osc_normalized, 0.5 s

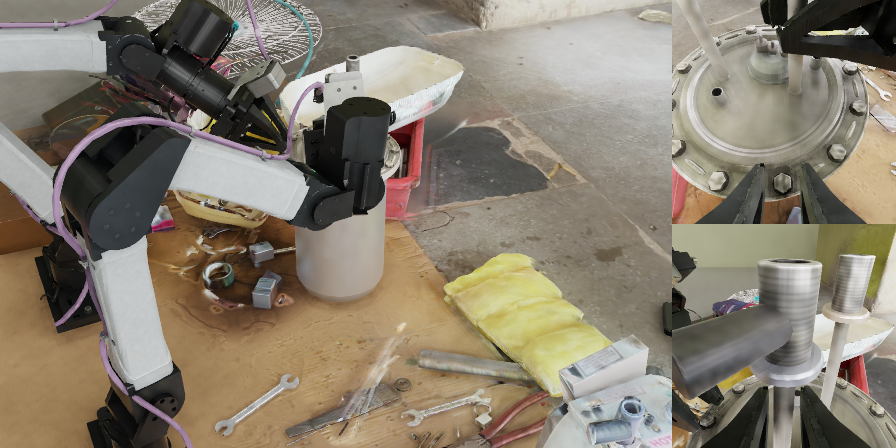R 358 29 298, 26 96 -5, 96 -26 4, 17. L 302 82 258, 66 -50 -56, -61 -79 -3, 19. Camera -86 -905 859, 35 74 -58, 90 -44 0

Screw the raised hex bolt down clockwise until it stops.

[0.001, 0.000, 0.000, 0.000, 0.000, 0.000, 1.00, -0.022, 0.008, 0.000, -0.002, 0.007, 0.515, 0.55]
